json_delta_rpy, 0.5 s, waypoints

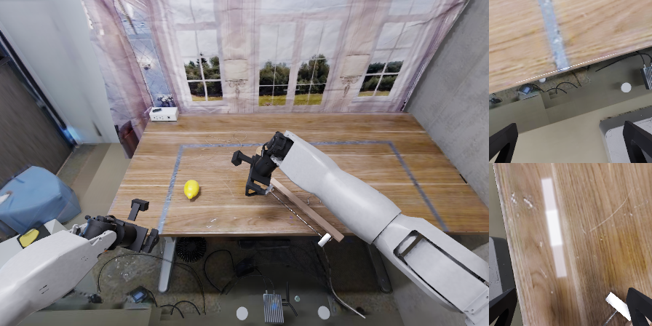R 675 37 155, 9 41 -91, 98 -19 1, 89. L 503 375 99, 40 -12 -91, -28 -96 0, 89. Base. Camera 157 59 814, 68 0 -73, 0 -100 0

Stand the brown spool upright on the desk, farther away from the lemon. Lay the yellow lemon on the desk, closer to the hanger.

{"right": {"position": {"x": -0.1, "y": 0.1, "z": 0.2}, "rotation": {"roll": 0.1, "pitch": -0.4, "yaw": -0.4}}, "left": {"position": {"x": -0.8, "y": -0.1, "z": -1.1}, "rotation": {"roll": 0.5, "pitch": -0.2, "yaw": 0.5}}, "base": {"forward": 22.2, "left": -10.5, "turn_left": 0.0}}
